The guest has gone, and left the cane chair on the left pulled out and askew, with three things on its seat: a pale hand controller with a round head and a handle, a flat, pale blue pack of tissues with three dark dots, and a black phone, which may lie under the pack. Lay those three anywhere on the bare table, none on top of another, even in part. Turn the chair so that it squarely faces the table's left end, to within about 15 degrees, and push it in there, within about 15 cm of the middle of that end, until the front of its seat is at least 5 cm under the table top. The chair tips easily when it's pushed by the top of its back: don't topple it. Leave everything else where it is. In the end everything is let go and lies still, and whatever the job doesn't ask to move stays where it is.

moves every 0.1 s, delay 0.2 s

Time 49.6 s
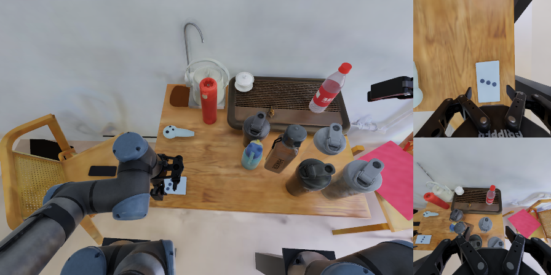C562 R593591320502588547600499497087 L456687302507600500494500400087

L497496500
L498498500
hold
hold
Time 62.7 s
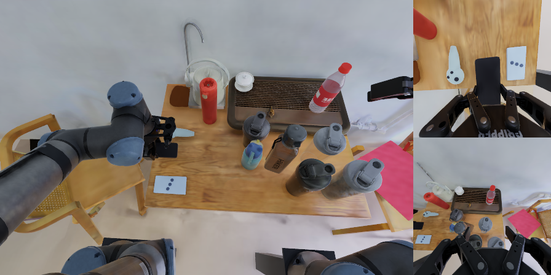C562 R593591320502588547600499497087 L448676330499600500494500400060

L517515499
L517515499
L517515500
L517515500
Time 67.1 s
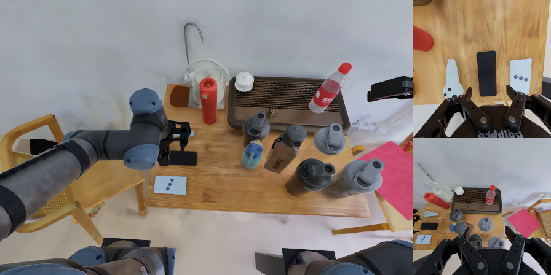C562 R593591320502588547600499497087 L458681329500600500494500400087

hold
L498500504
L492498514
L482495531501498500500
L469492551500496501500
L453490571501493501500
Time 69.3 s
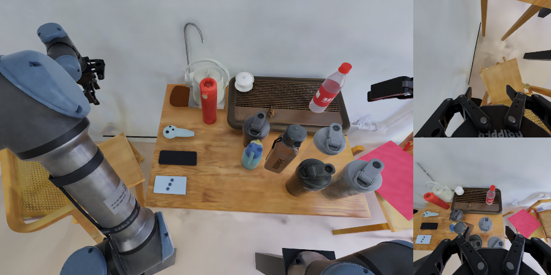C562 R593591320502588547600499497087 L366679398495600500523501403087

L399519507500493501500
L372525500499491501500
L353531489499490501500
L379527488499492501500
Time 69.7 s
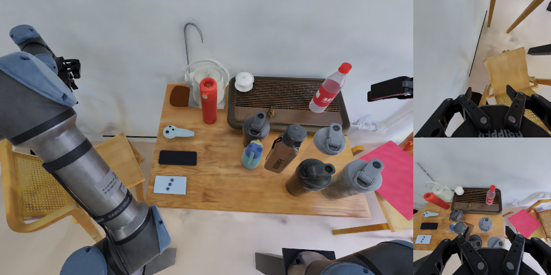C562 R593591320502588547600499497087 L338683402494600499530501405087

L366531477499491501500
L404524480499493501500
L393528471499492501500
L388531463499492501500
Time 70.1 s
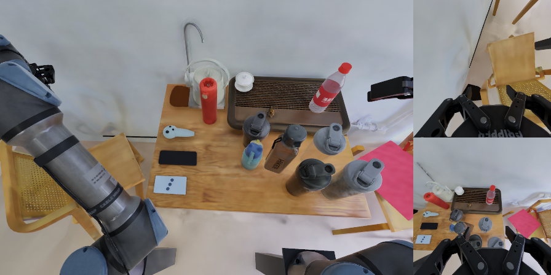C562 R593591320502588547600499497087 L306689398493600498537501407087

L385534456499492501500
L410528463499494501500
L420526463499494500500
L435523467499495500500
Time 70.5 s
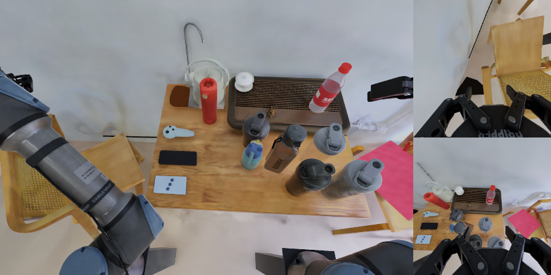C562 R593591320502588547600499497087 L279696390493600497543500410087

L450519473499496500500
L466514481
L480510488
L490506494
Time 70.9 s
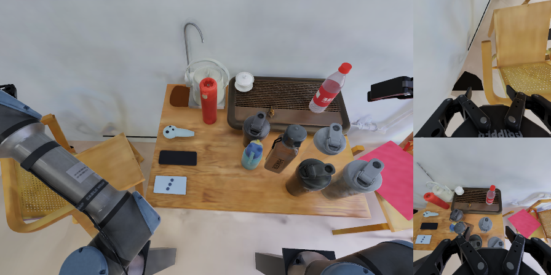C562 R593591320502588547600499497087 L265700383492600496546500411087

L496505497
L499504499
L500503499
L500503500
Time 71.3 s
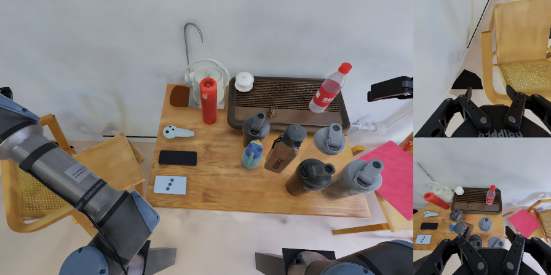C562 R593591320502588547600499497087 L262701381492600496547500412087

L500502500
hold
hold
hold
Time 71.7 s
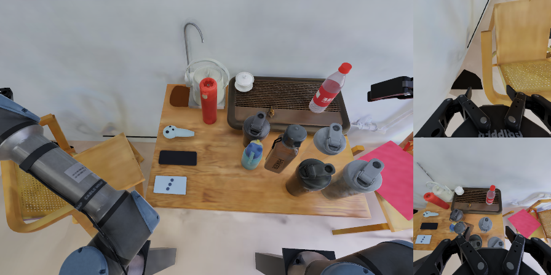C562 R593591320502588547600499497087 L262702381493600495547500412087

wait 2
L501505501
L502511501
L503517501
L504522501
L505524501500501500500
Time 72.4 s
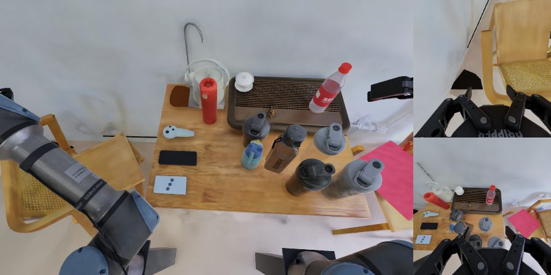C562 R593591320502588547600499497087 L262703381492600496547500412087

L504524501
L504525501500501500476
L504525501500501500476
L504526501500501500476
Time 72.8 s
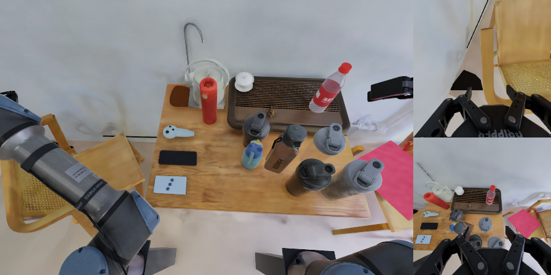C562 R593591320502588547600499497087 L263708381492600496547500412087

L504526501
L503526501500500500489
L503524501
L503518501500500500484
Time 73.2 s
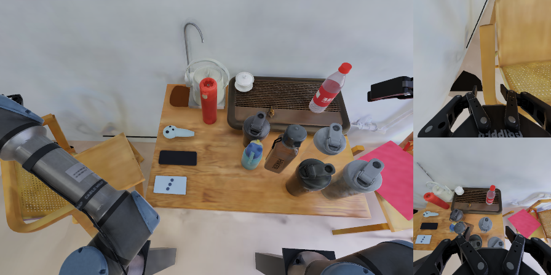C562 R593591320502588547600499497087 L264714382492600496546500411063

L502513500500500500484
L502507500500500500472
L501504500500500500472
L501501500500500499469
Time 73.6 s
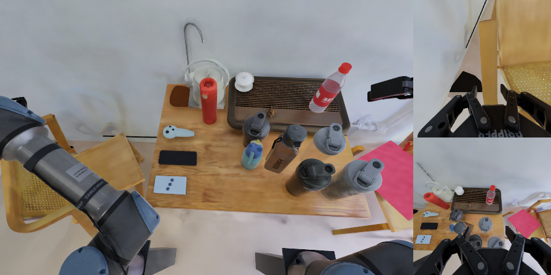C562 R593591320502588547600499497087 L264718382492600496546500411051

L501500500500500499472
L502499499500500499462
L504496497500500500464
L505495496500500500464
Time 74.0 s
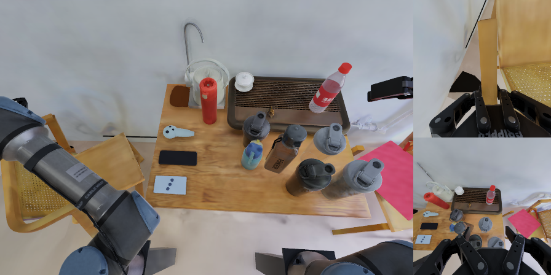C562 R593591320502588547600499497087 L264719382492600496546500411035

L506494494500500500464
L507494493
L507495492
L507496492
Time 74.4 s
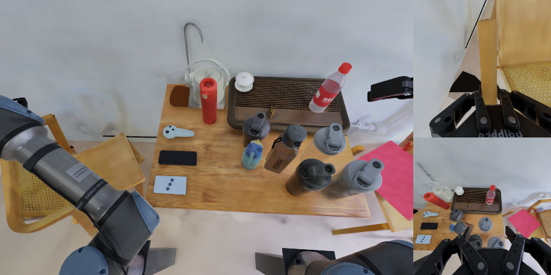C562 R593591320502588547600499497087 L265718381492600496546500411035

L507497491
L507498491
L507498490
L507499490
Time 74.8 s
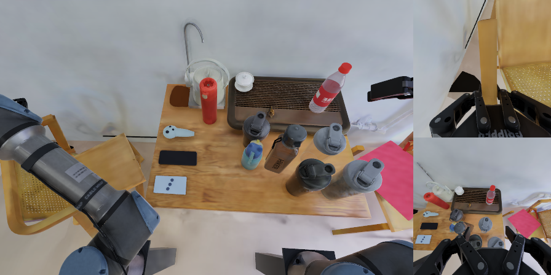C562 R593591320502588547600499497087 L266717379492600496546500411035

L507499490
L507499490
L507499491500499499490
L507499491
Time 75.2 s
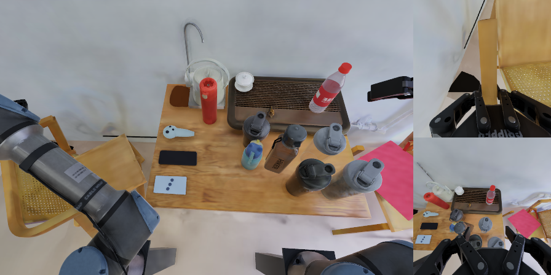C562 R593591320502588547600499497087 L268717377492600496546500411035

L508499491
L508499490
L508499490
L508500490
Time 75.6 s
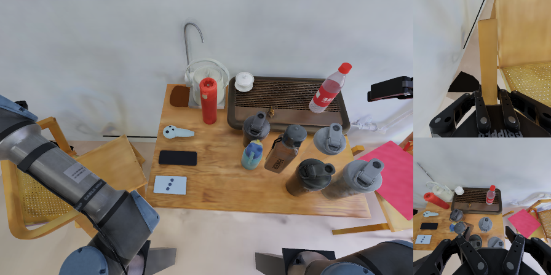C562 R593591320502588547600499497087 L269717375492600496547500412035

L507500490
L507500490
L507499490500499500490
L507499490
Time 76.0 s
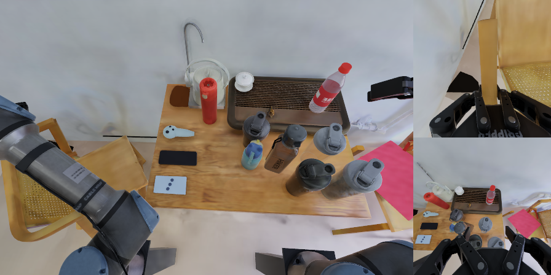C562 R593591320502588547600499497087 L271717373492600496547500412035

L508499490
L508499490
L508500490
L508500491
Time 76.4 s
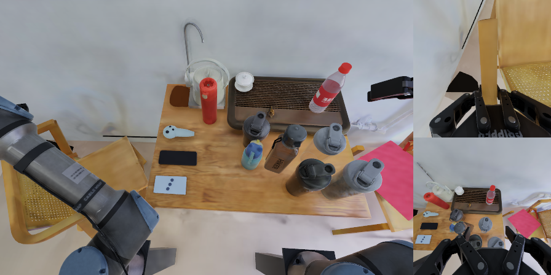C562 R593591320502588547600499497087 L272717371492600496547501412035

L507500491
L507499491499499499490
L507499491
L507499490
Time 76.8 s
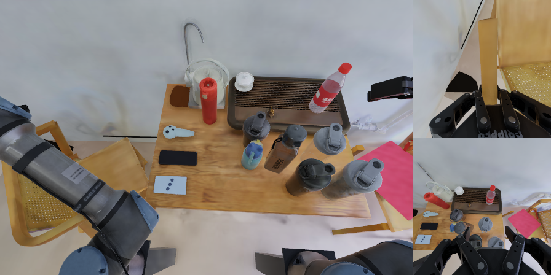C562 R593591320502588547600499497087 L273717369492600496548501412035

L508500490
L508500490
L508500490
L508499490500499500490
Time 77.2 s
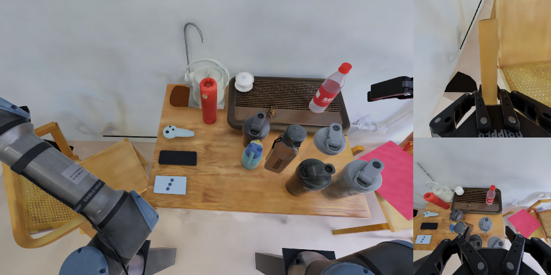C562 R593591320502588547600499497087 L275717367492600496548500412035

L507499490
L507499490
L508500490
L508500491
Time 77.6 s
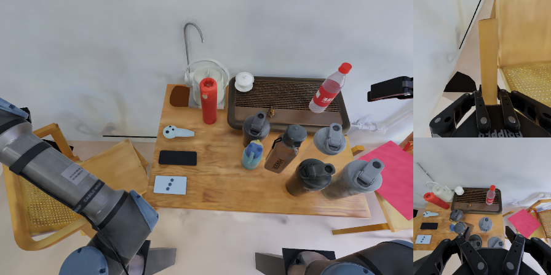C562 R593591320502588547600499497087 L276717365492600496549500413035

L508500491
L506500493
L506499493
L506499493500499499490
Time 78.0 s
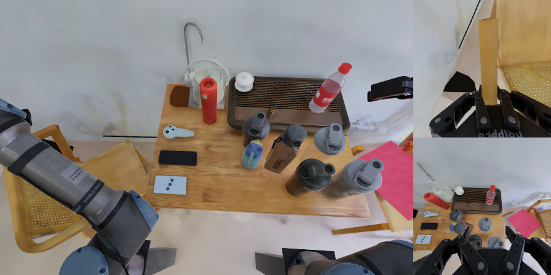C562 R593591320502588547600499497087 L278717363492600496549500413035

L506499493
L506500493
L506500494
L505500494
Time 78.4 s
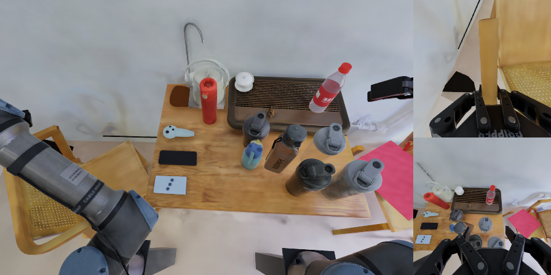C562 R593591320502588547600499497087 L279716361492600496549500413035

L505500495
L504500495
L504500495
L504500495
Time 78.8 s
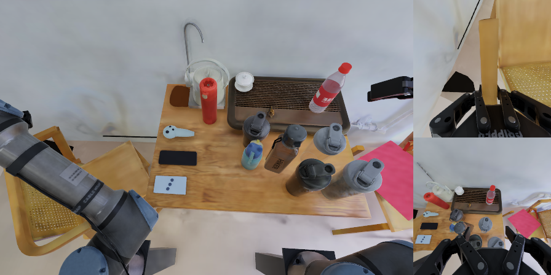C562 R593591320502588547600499497087 L279717360492600496550500413035

L504500495
L505500496
L504500496
L504500497
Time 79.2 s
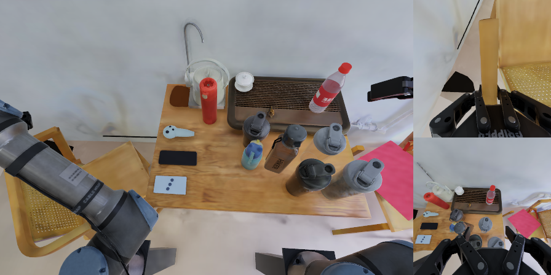C562 R593591320502588547600499497087 L280717360492600496550500413035

L504500496
L504499496
L504499496
L504499495
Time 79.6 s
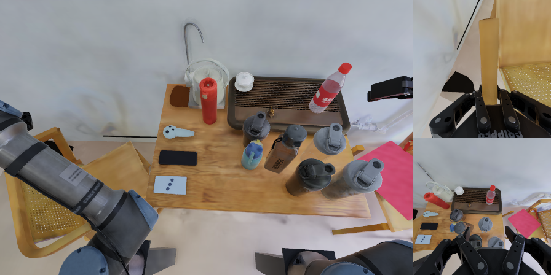C562 R593591320502588547600499497087 L280717359492600496550500413035

L504500496
L503500497
L503500498
L502500498
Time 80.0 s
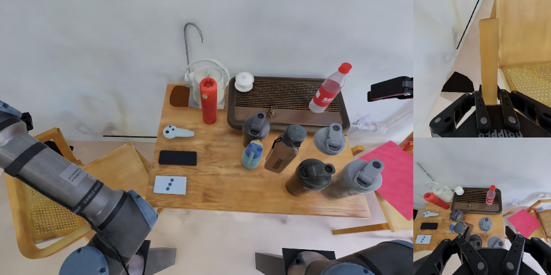C562 R593591320502588547600499497087 L281716358492600496550500413035

L502500499
L502500499
L502500499
L502500499
L502500499
L502500499
L502500499
L502500499
L502500499
L502500499
L504500498
L506500497
L508500496
L511500495
L512500495
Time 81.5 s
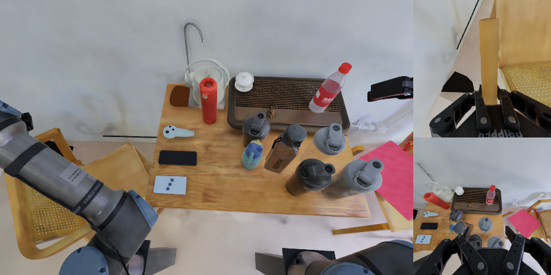C562 R593591320502588547600499497087 L282717358492600496550500413035

L513499494
L514500494500501500490
L514500494
L514500494
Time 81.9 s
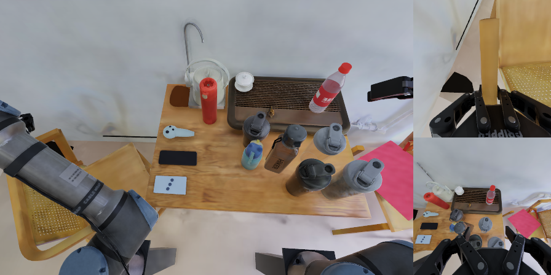C562 R593591320502588547600499497087 L284717357492600496550500413035

L515500495499502499490
L515500494
L515500494
L514500494
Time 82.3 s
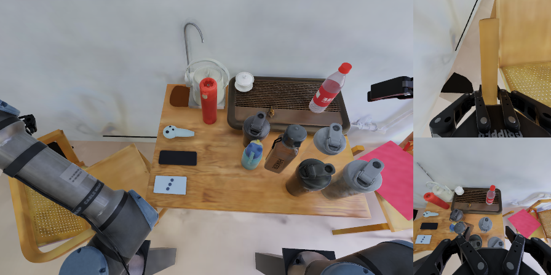C562 R593591320502588547600499497087 L287717356492600496549501413035

L514500494
L514499494500501500490
L514499494
L514499494
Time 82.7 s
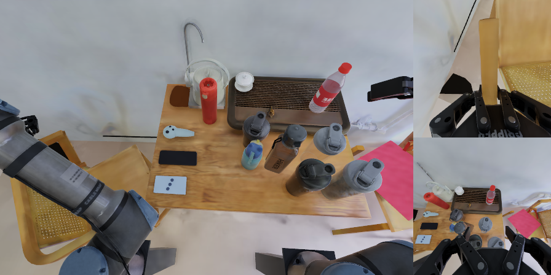C562 R593591320502588547600499497087 L290717354492600496548500413035

L515500494
L515500494500502499490
L515500494
L514500494
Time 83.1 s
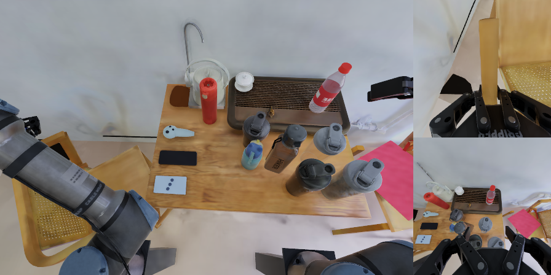C562 R593591320502588547600499497087 L292716353492600496548500412035

L514500494
L514500494
L514500494
L514500494
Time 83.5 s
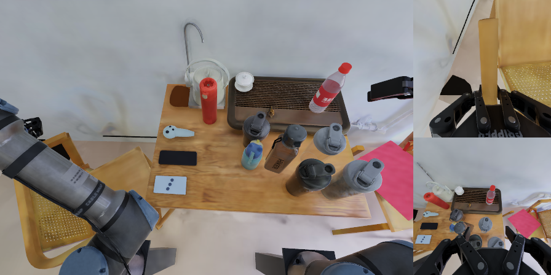C562 R593591320502588547600499497087 L295716352492600496547500412035

L514500494499501500490
L514500494
L515500494
L515500494500502500490
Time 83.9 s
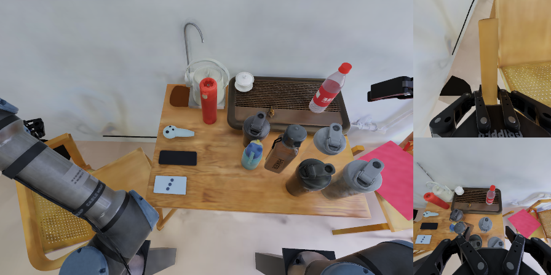C562 R593591320502588547600499497087 L298716351492600496547500411035

L515500494
L515500495
L515500495
L515500496500502499490
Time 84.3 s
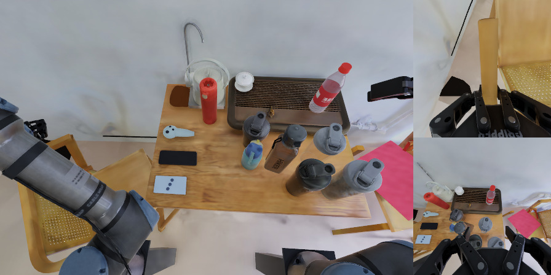C562 R593591320502588547600499497087 L301716349492600496546501411035

L515500497
L518500499499503499490
L520500500499503499490
L523500503499504499490
